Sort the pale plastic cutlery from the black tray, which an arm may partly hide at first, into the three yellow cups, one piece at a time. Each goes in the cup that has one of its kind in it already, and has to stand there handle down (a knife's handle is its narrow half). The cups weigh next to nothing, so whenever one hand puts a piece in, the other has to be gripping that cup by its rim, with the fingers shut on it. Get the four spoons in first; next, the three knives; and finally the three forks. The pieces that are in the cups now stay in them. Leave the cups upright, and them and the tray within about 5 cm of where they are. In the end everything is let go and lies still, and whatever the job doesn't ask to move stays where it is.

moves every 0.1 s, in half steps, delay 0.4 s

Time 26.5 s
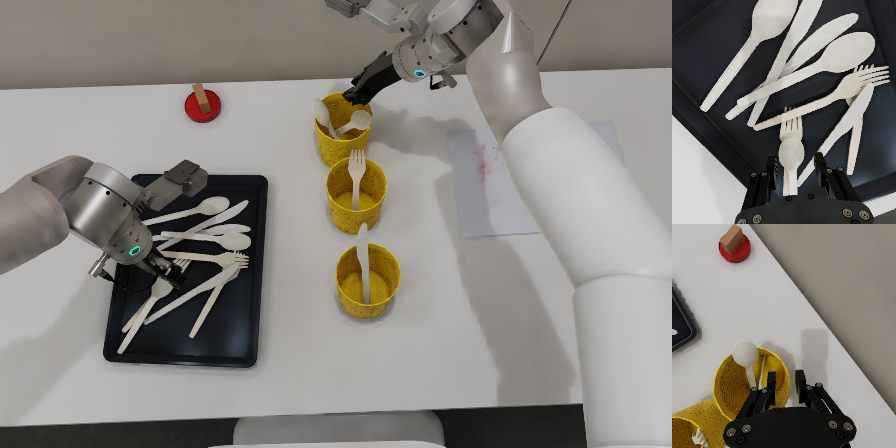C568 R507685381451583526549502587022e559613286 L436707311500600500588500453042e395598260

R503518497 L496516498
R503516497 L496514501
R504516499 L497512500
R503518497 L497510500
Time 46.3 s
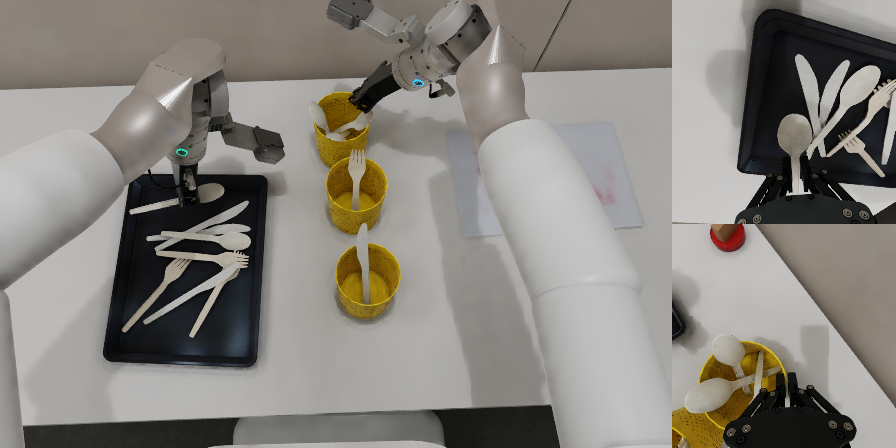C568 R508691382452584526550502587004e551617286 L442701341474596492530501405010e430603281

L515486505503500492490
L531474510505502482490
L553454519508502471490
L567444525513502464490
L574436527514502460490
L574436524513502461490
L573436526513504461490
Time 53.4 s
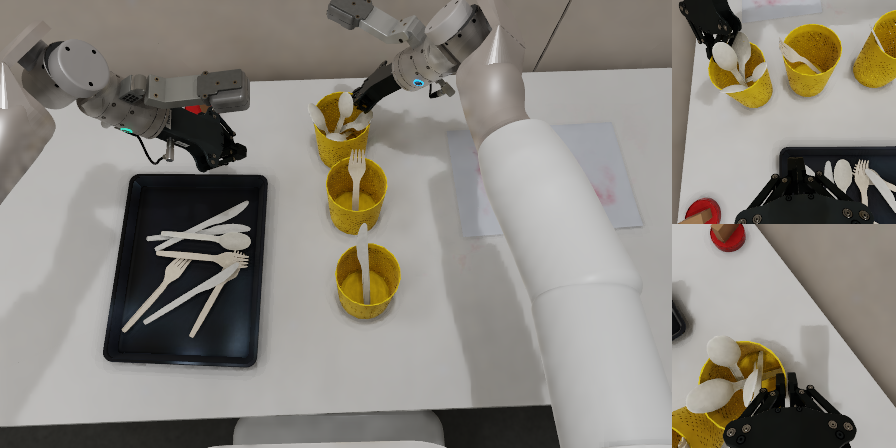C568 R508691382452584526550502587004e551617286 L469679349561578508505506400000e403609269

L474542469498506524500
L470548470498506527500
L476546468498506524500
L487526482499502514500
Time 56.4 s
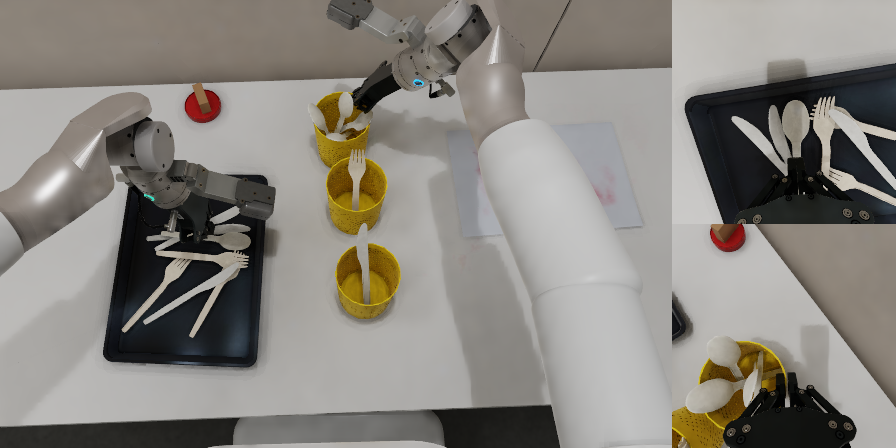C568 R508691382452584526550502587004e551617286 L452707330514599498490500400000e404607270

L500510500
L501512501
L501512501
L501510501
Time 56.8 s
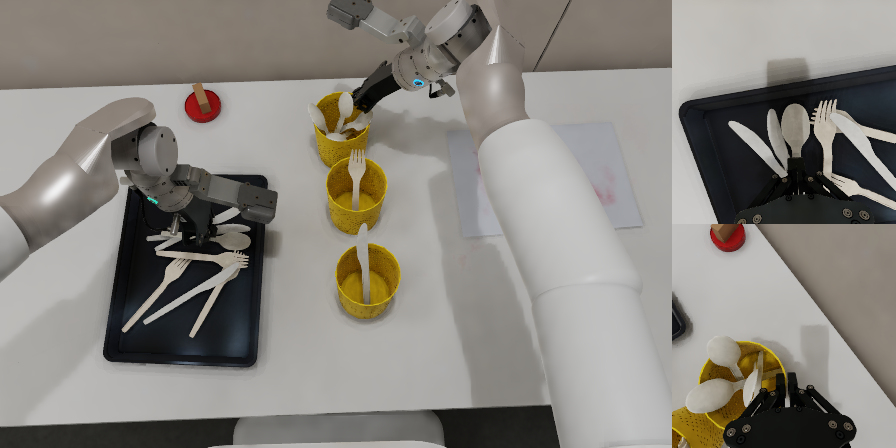C568 R508691382452584526550502587004e551617286 L453709330514599498490500401000e405608270

L500510500
L500510500
L500508500
L500500500
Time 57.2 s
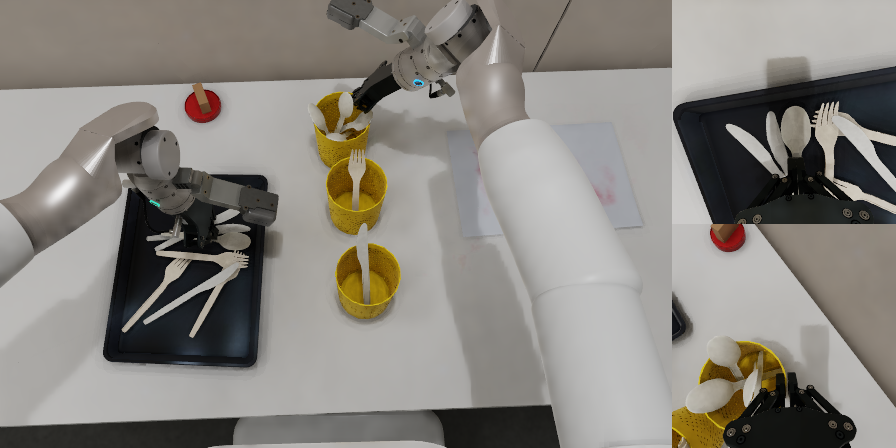C568 R508691382452584526550502587004e551617286 L453711330514599498490500401000e405609270

hold
hold
hold
L500502506
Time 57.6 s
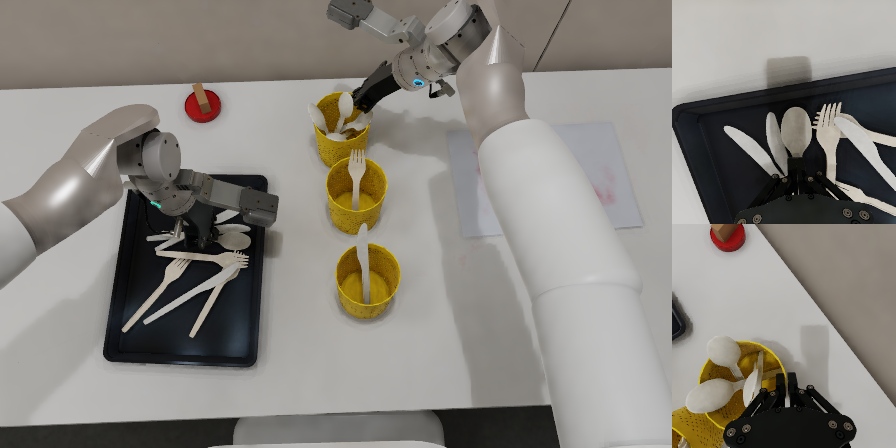C568 R508691382452584526550502587004e551617286 L453712330514599498490500401000e406610270

L501502510
L502502514
L502502514
L502502514
L502502514
L504502513
L505502514
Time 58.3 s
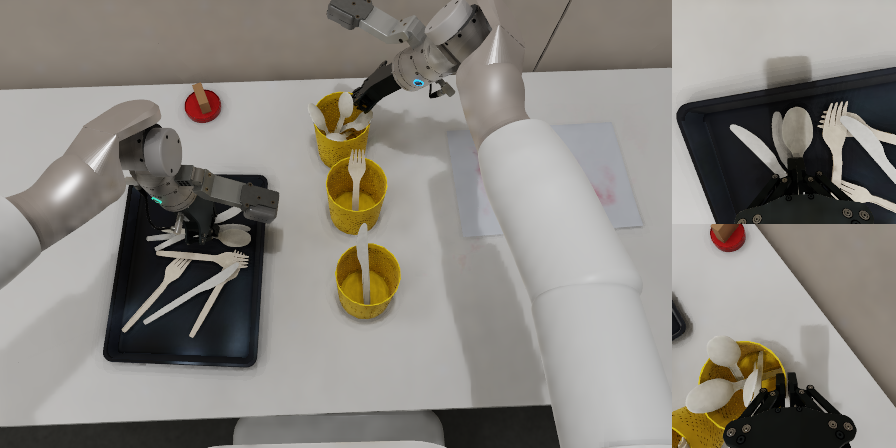C568 R508691382452584526550502587004e551617286 L453712331514599498489500401000e407610271

L504490510
L503480503
L516460496500500500540
L532446490501500499540
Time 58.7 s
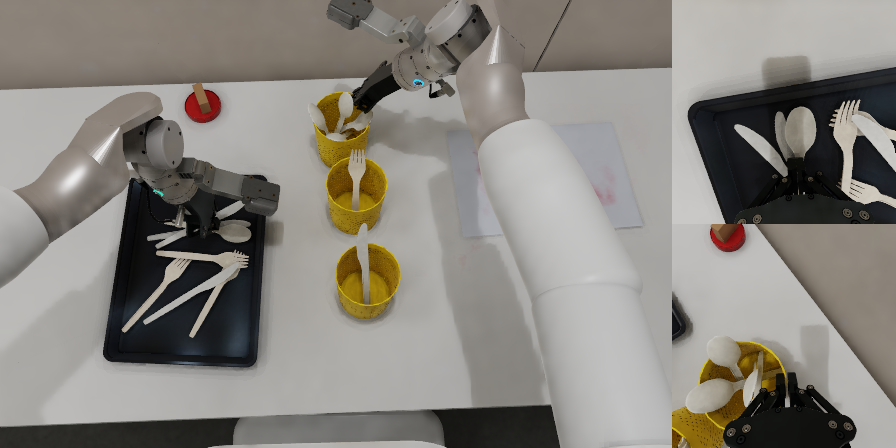C568 R508691382452584526550502587004e551617286 L453713334513599498489500401000e409610273

L536456492500500497532
L527474494500500497512
L520486495
L521488497
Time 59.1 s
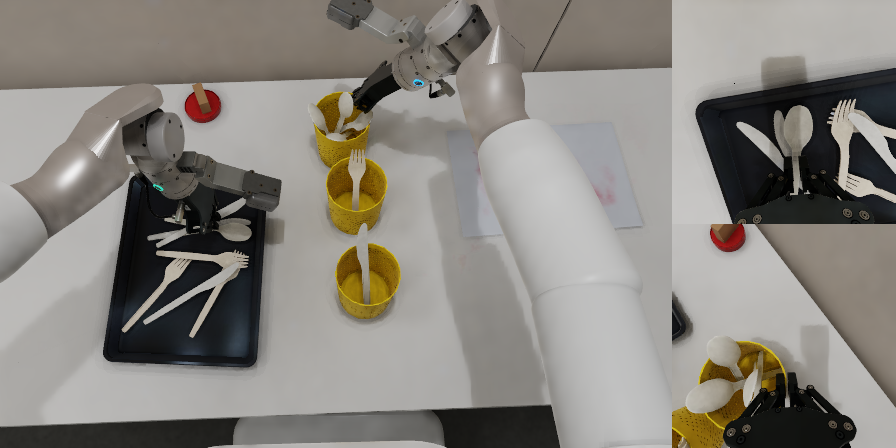C568 R508691382452584526550502587004e551617286 L454708334513599498490499401018e409609273

L518488499
L517488498
L519488496
L516490499
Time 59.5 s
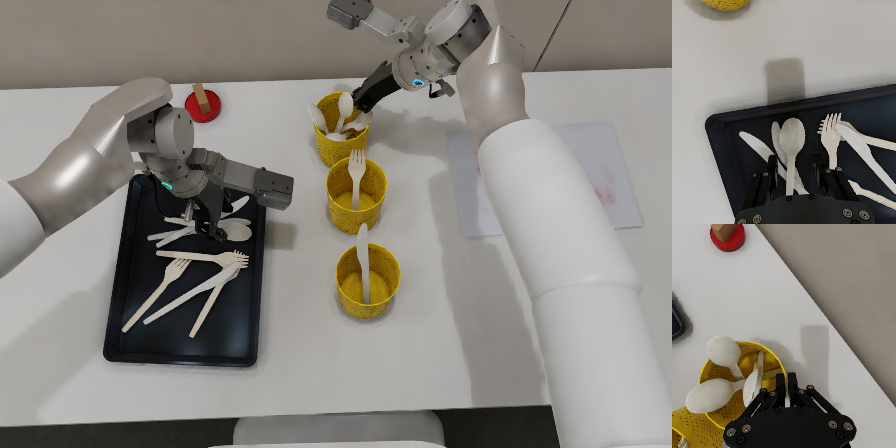C568 R508691382452584526550502587004e551617286 L459704332513599498490499401039e409606273

L511492500
L507494502
L506494503
L506494503
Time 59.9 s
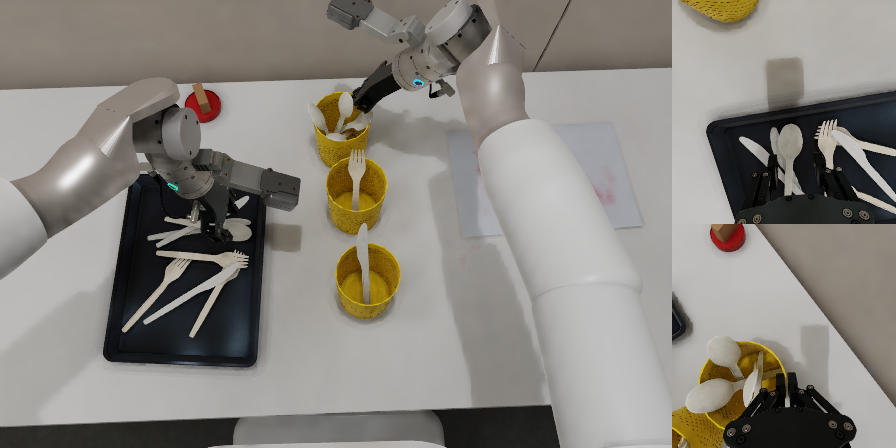C568 R508691382452584526550502587004e551617286 L461703331514599498490499401039e409606273

L506494503
L503496503
hold
hold
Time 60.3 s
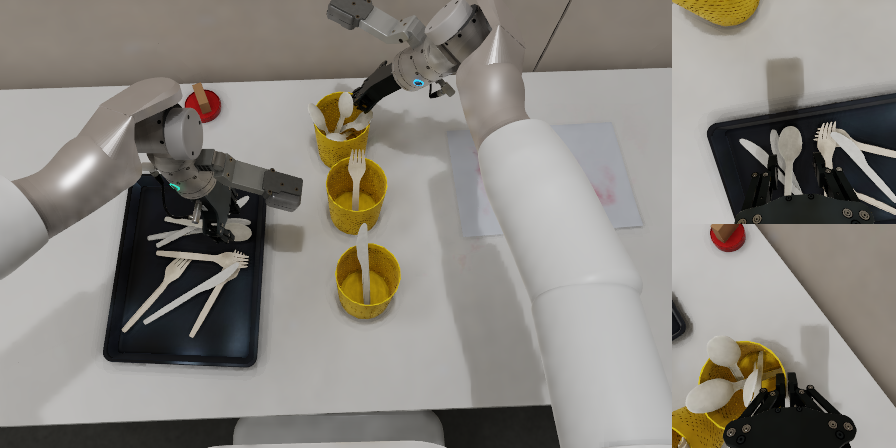C568 R508691382452584526550502587004e551617286 L462702331514599498490499401039e409605273

hold
L500504503501504504510
L500508503501506510510
L500512503502510514507
L498514504504510516500
L498512504502508514500
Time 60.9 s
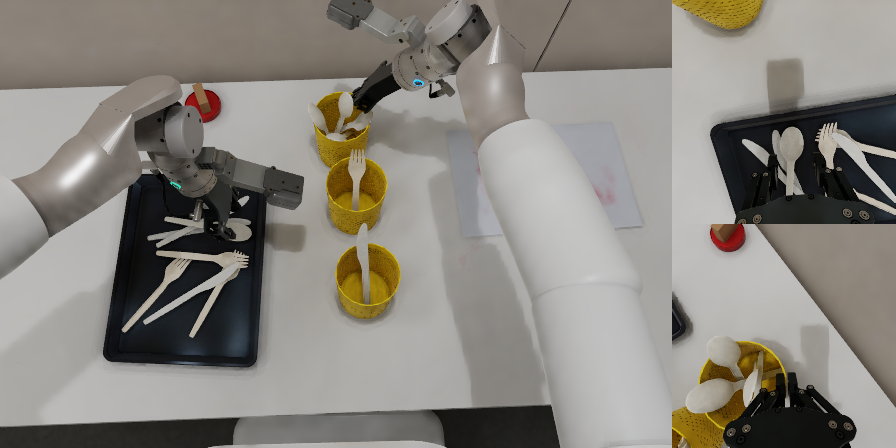C568 R508691382452584526550502587004e551617286 L462702332514599498489500401041e410605273

L497512503501506510500
L496514504501504507500
L496514501500504506500
L496518498
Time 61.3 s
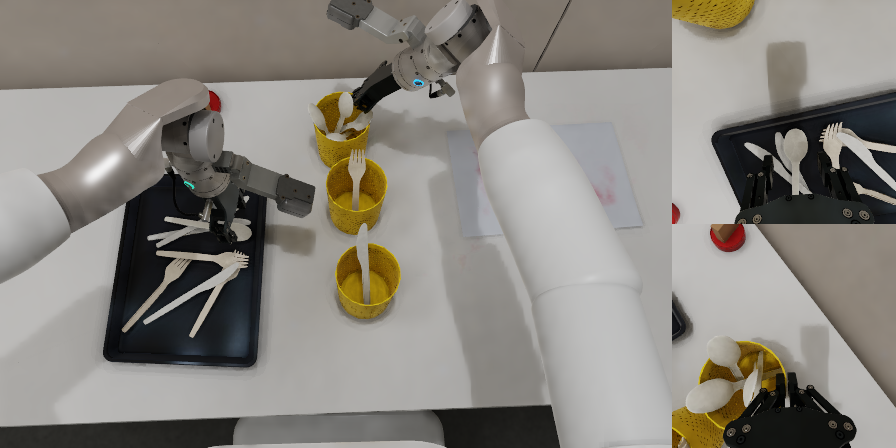C568 R508691382452584526550502587004e551617286 L463704333505600500483500401049e414605275

L496518498
L496516498
L496516498
L496520498
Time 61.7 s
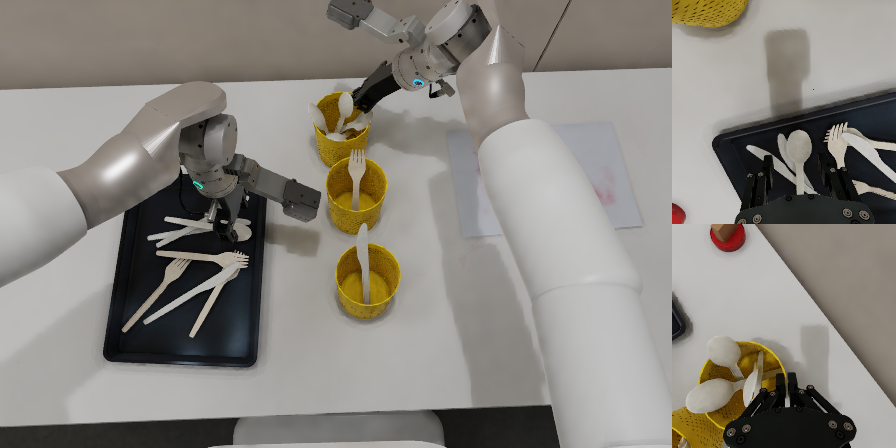C568 R508691382452584526550502587004e551617286 L463705334501600500481500402049e417605277

L496518498
L497518497
L496518498
L497516497
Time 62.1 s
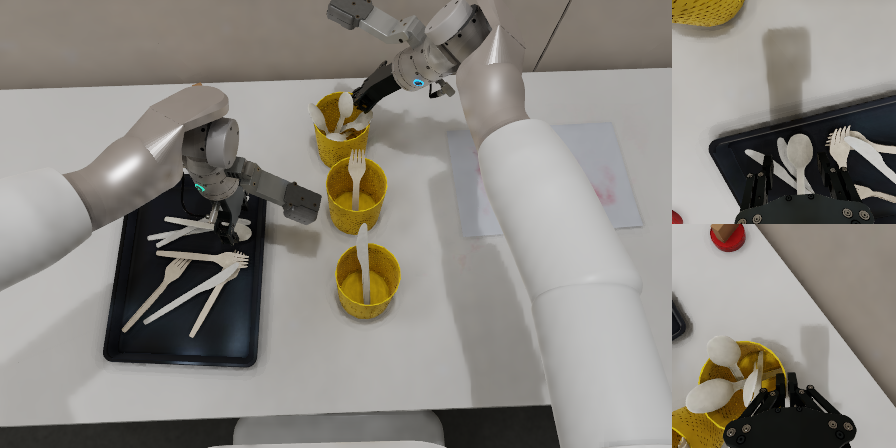C568 R508691382452584526550502587004e551617286 L463708334501600500480500402049e417606277

L496514498
L496514498
L496514498
L497514497
